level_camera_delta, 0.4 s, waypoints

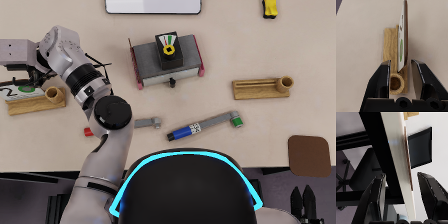R 332 678 9, 15 10 98, 18 -98 8, 36. L -320 558 255, -69 71 -14, -18 2 98, 24. Camera 671, 0 95 30, 100 0 0

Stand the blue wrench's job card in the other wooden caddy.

R517491509508509479501 L500500500500500500501
